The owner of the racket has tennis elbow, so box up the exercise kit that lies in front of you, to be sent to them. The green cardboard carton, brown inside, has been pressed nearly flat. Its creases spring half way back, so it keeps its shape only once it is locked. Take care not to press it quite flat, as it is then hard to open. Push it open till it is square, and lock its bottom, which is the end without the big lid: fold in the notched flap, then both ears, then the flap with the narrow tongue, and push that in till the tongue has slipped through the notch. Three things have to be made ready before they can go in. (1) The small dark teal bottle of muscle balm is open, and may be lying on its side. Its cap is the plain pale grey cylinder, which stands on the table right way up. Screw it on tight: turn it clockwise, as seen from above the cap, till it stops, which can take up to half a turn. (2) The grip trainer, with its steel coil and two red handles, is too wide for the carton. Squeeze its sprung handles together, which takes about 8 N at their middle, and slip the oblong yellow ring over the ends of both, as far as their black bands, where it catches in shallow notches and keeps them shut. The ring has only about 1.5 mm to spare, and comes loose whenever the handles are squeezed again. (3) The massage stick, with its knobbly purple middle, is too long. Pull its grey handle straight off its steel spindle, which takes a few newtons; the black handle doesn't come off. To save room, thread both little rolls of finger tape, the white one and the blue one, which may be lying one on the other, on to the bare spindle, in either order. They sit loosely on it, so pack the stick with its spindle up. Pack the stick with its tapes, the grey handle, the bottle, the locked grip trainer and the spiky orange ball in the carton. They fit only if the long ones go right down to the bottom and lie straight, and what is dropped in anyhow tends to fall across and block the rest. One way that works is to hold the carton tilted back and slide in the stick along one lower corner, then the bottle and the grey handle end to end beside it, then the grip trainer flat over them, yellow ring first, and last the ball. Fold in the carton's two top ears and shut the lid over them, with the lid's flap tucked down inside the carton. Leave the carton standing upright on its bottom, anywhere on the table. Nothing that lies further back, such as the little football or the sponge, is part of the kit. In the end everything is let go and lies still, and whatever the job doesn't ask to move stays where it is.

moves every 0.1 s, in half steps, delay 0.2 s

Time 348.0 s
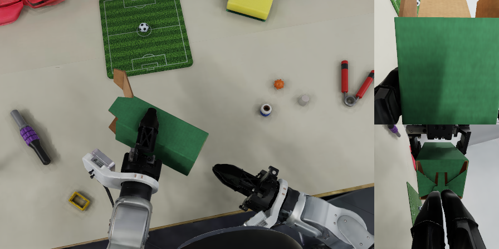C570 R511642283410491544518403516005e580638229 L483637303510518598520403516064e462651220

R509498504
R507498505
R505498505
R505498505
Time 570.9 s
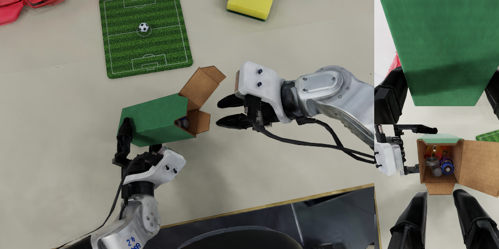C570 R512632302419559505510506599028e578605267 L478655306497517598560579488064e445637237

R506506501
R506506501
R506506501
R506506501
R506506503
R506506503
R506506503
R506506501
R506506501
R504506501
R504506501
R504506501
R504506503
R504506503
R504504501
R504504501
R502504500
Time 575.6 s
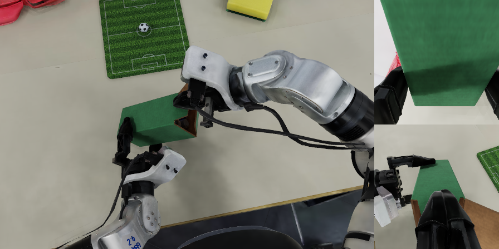C570 R495630306420560505512508599000e564606278 L478656306497518598560579488064e445637237

R561508501e537506476 L500490502
R581462513e540480473 L500494502
R577444537
R560454550
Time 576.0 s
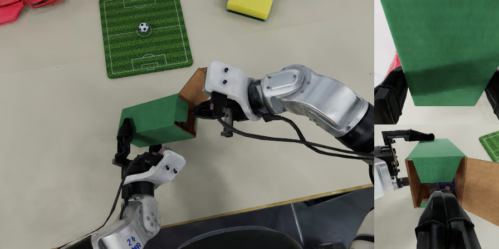C570 R504635305421561505512508599000e571608274 L478656306496518598560579488064e445637237

R548464558
R537480543
R521494553
R510504565
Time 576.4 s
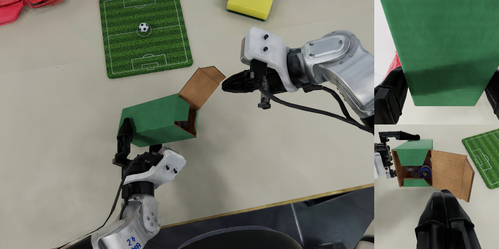C570 R516627315420560506512506599000e570604274 L478656306496517598560579488064e445637237

R510506579
R517508562
R502518533501504494500
R486524512
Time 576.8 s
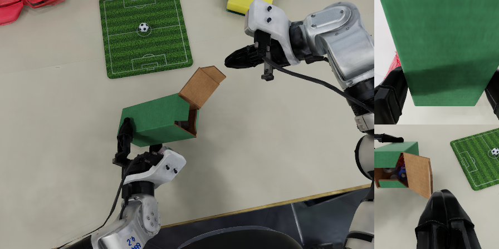C570 R517627326419559504511507599000e563604279 L478656306497517598560579488064e445637237

R469522502
R469520500
R476516500
R482514499
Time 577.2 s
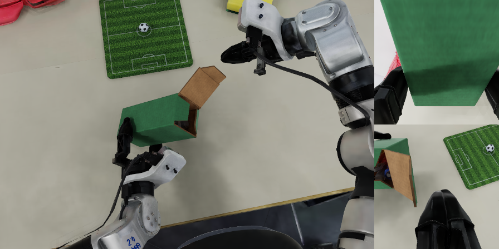C570 R514630328420560506512506599000e558605280 L478656306497517598560579488064e445637237

R484512499
R480512496
R480510496
R480510496
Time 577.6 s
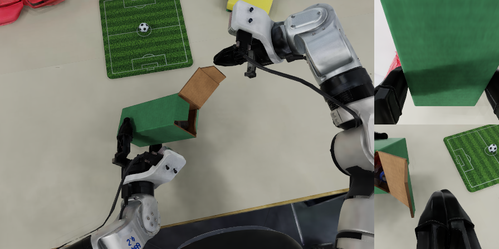C570 R511633328421561506512506599000e557606281 L478656306497517598560579488064e445637237

R484506497
R490502498
R493500497
R494498497
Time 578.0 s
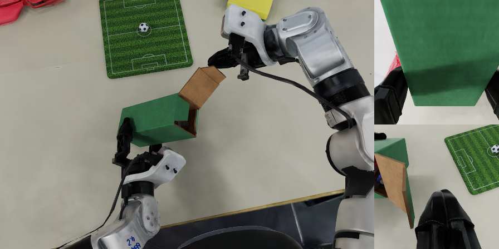C570 R509635328421561506512506599000e556607281 L478656306497517598560579488064e445637237

R493498497
R494498497
R494498497
R494498497
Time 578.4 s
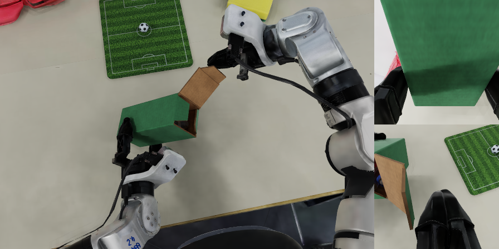C570 R509635328421561506512506599000e556607281 L478656306497517598560579488064e445637237

R494498497
R494498497
R494498497
R494498497
R494498497
R494498497
R494498497
R494498497
R494498497
R496498499
R496498499
R496498499
R496496499
R496496499
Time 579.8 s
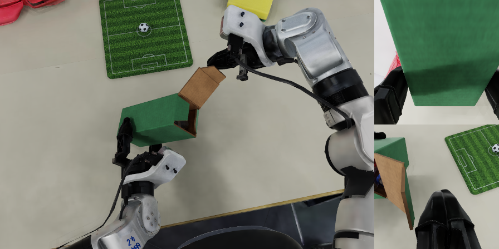C570 R509635328421561506512507599000e556607281 L478656306497517598560579488064e445637237

R496496499
R494496499
R494496499
R496496497
R496496499
R496494499
R498496500
R496496499
R496496499
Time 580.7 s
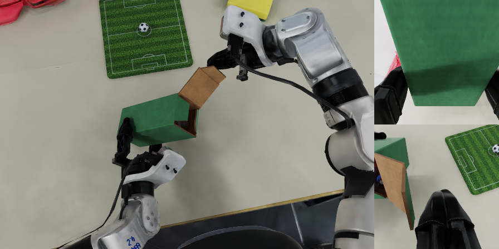C570 R509635328421561506512507599000e556607281 L478656306497517598560579488064e445637237

R491494470498494502500
R485494438495488503500
R482492432493486503500
R475488426493484505500
R476488422493486505500
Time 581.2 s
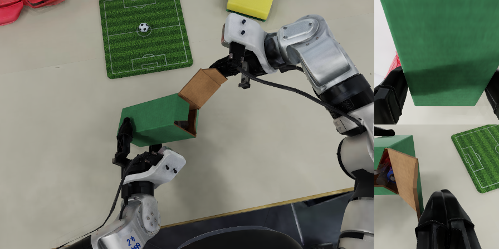C570 R509635321421561501508509599000e561608279 L478656306497517598560579488064e445637237

R482490432493488505500
R479488429491484504500
R481488427489484504500
R485490436491486504500
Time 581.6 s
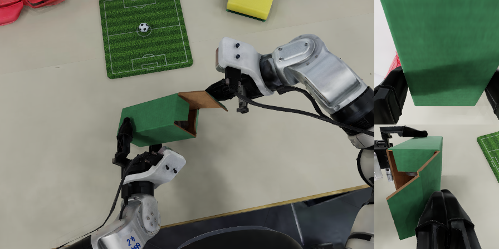C570 R506634310420560493501513599000e567608276 L478656306497517598560579488064e445637237

R489490441487482506500
R490490445484478507500
R491492450483478505500
R494494466487484504500
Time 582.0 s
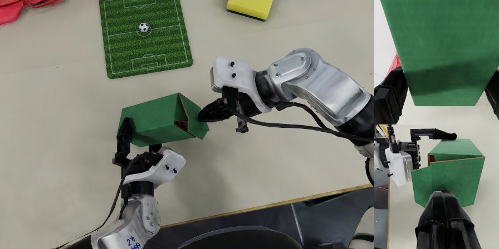C570 R504633299421557480491520597000e569608275 L478656306497517598560579488064e445637237

R495496473489486502500
R497494475491486504500
R496494477491488504500
R495494481493488505500
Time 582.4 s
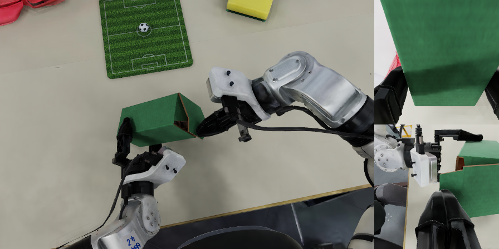C570 R504633293422555469482528594000e568609275 L478656306497517598560579488064e445637237

R495496481491490502500
R495496481491490502500
R497496483493490503500
R496494489495494503500
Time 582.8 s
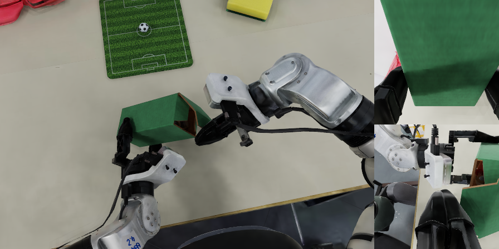C570 R504633290424552462475531592000e568609276 L478656306497517598560579488064e445637237

R497494495
R498496498
R498496500
R498496500
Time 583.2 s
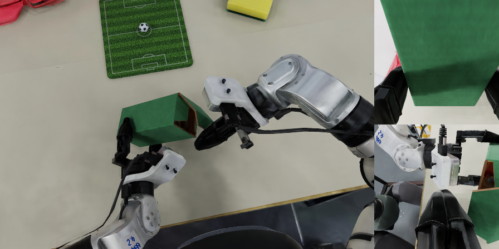C570 R503633289425551458473533590000e567609276 L478656306497517598560579488064e445637237

R498496500
R498496500
R498496500
R498496502
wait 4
R496502511
R494506523
R493512529
R497516528
R497514526
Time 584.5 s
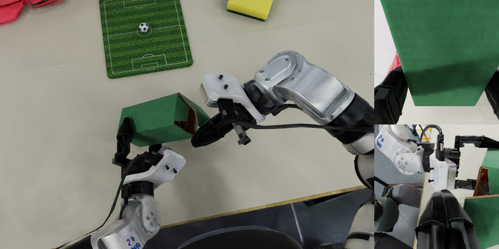C570 R502632290424549457471534589000e566610277 L478656306497517598560579488064e445637237

R501510518
R501510516
R499510516
R497510518
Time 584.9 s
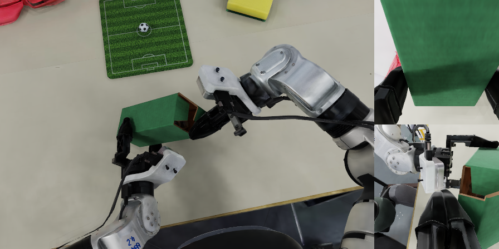C570 R501634294424549457471534590000e563610278 L478656306497517598560579488064e445637237

R498512520
R499510518503502496500 L504498499
R499508514503504496500e495488503 L506498499
R500508508503504496500e500488502 L506498499
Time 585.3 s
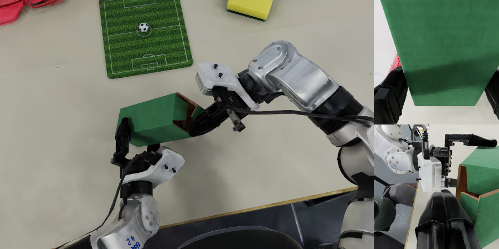C570 R501634295425548455470535589000e561610279 L477656307495518598559580489064e444637237

R499508504 L508498500
R499508504 L508498500
R501506504 L506498499
R501506504 L506498499
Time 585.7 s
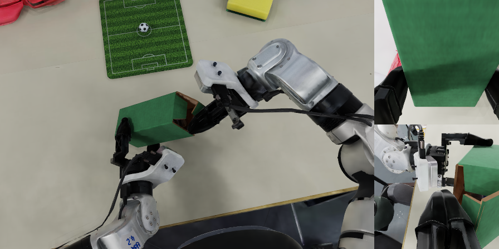C570 R501635296425549456470534589000e560609279 L477656307495518598559580488064e444637237

R501506504 L508496500
R501506504 L506498499
R501504504 L504498499
R502504502 L504498499
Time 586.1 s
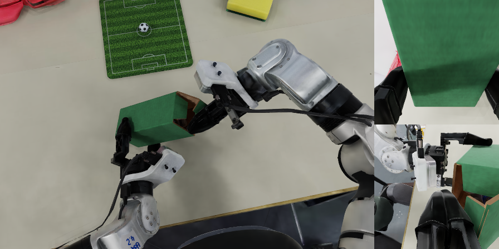C570 R501635296425549456471534589000e560609279 L477656307496517598560579488064e444637237

R502504502 L504500499
R500504502 L504500499
R501504504
R501504504
R502504502
R500504502
R500504502
R500504502
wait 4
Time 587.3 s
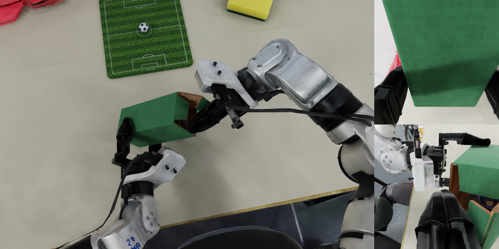C570 R501635297424549457471534589000e560609279 L478656306497517598560579488064e445637237

hold
hold
hold
R520486490511512496500
R539472477520524493500
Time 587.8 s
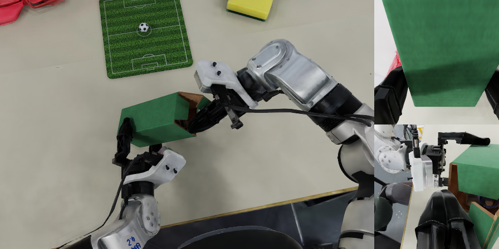C570 R501635297425550457472534590000e563608278 L478656306497517598560579488064e445637237

R541466477521526496500
R523472488518520499500
R518478503516518501500
R511486504508512501500
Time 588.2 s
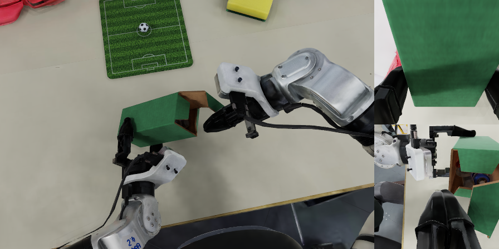C570 R508632296421558478489522597000e571605274 L478655306497517598560579488064e445637237

R509488504506510501500
R509490506506510499500
R513490507506510499500
R513492507506510499500
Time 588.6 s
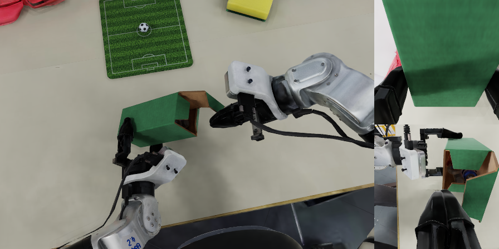C570 R510630298420559487496516599000e575604271 L478655306497517598560579488064e445637237

R513492507506510501500
R513492507506510501500
R511492506504508501500
R506496503
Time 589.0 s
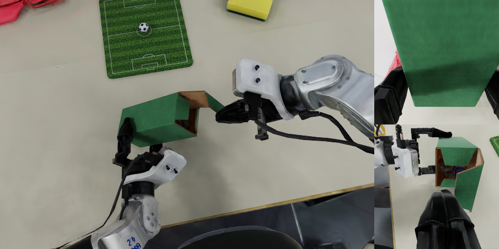C570 R512628300420560497504511599000e577602269 L478656306497517598560579488064e445637237

hold
hold
hold
hold
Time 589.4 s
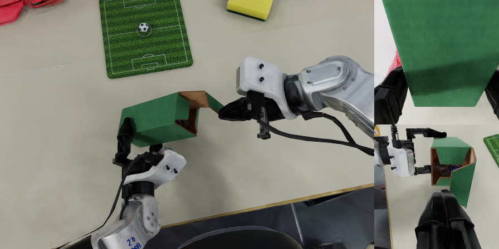C570 R513628300420561499505509599000e577602268 L478656306497517598560579488064e445637237

hold
hold
hold
R501500506500500500540
R501500514500500500540
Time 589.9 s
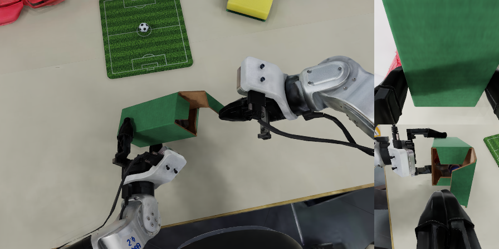C570 R513628300420560499506510599000e577602268 L478656306497517598560579488064e445637237

R502500521500502500540
R503500525502502498540
R501502525502502498534
R501502525502502498519
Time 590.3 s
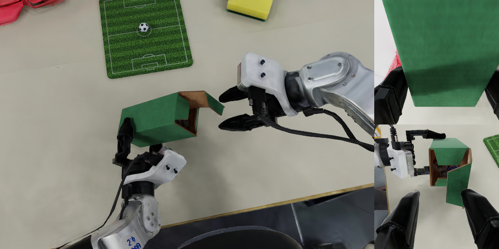C570 R513627302420560498505511599059e576603269 L478656306497517598560579488064e445637237

R478520518500500500506
R455536512498496500500
R449538492498494500500
R461532479496494499500
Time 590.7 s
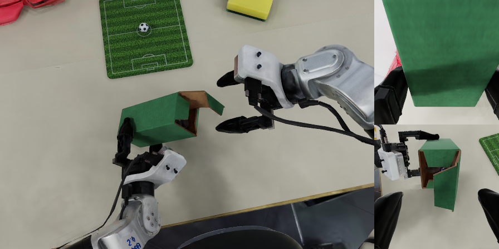C570 R510629304419559497505512599078e574604271 L478656306497517598560579488064e445637237

R476516457494492499500
R481506439492488500500
R484504446496492501500
R480504454498494502500
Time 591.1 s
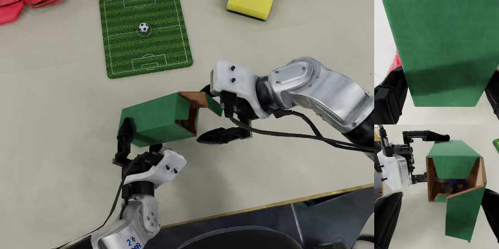C570 R504634300420559493502514599078e571607274 L478656306497517598560579488064e445637237

R482504468496494501500
R488500479498494502500
R502496509
R510494522
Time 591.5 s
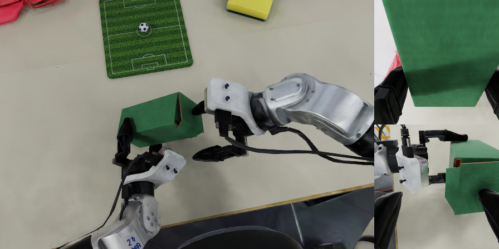C570 R502635294420559490499516599079e572607273 L478656306497517598560579488064e445637237

R514492533
R510498524
R503500519
R501502518
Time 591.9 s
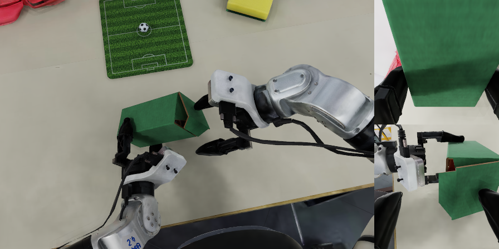C570 R504633298419558489498517599079e572607273 L478656306497517598560579488064e445637237

R500502522
R500502520
R500502520
R500502520
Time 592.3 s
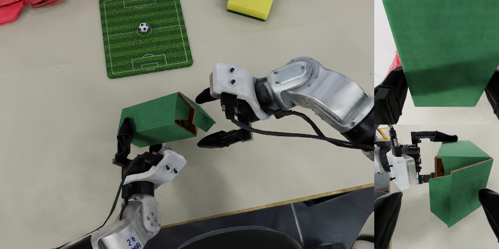C570 R504634300419558488498517599079e571607274 L478656306497517598560579488064e445637237

R499502518
R500500510
R499500506
hold
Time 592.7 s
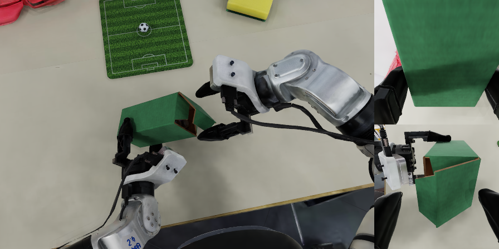C570 R504634303419558488498517599079e569607275 L478656306497517598560579488064e445637237

hold
hold
hold
hold
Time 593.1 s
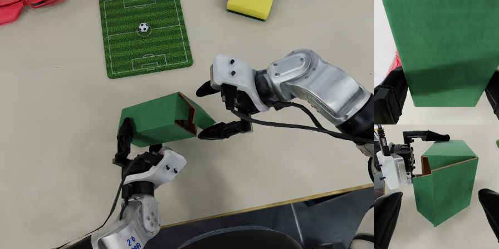C570 R504634303419558489498517599079e569607275 L478656306497517598560579488064e445637237

hold
hold
R502498502500500498460
R505496505500498498460
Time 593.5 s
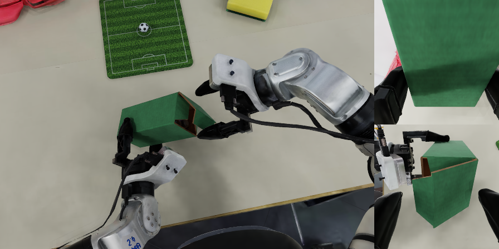C570 R504634303420558489498516599079e569607275 L478656306497517598560579488064e445637237

R503498505500498498460
R503502505500500498478
R500502498498500500489
R500502492
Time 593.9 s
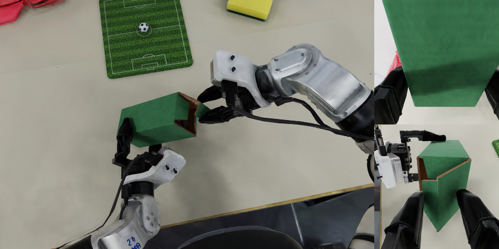C570 R505633305420560490498514599031e568606276 L478656306496517598560579488064e445637237

R499502494
R499502494
R495504493504508499500
R494506491511518498500
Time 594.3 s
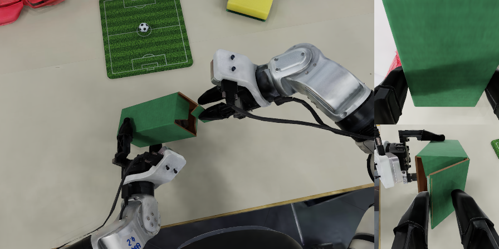C570 R505633305420560490498514599024e569606275 L478656306497517598560579488064e445637237

R492506488517524497500
R490506488517524497500
R490506488517524495500
R490506490517526497500
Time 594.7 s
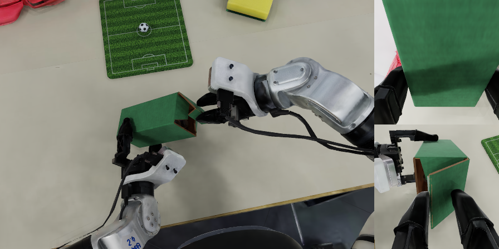C570 R504634304421561504509506599024e571607274 L478656306496518598560579488064e445637237

R488506490519526497500
R488506490519526497500
R490508490519526497500
R490508490517524497500
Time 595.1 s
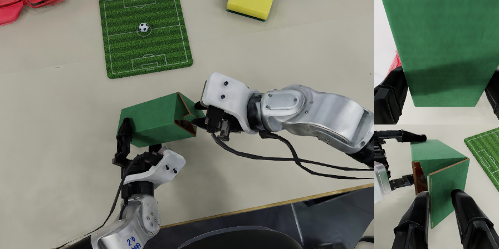C570 R502635304426561527527492596024e573609272 L478656306496517598560579488064e445637237

R489508492517524497500
R489510492517524497500
R491508492510516500500
R495506493502506500500
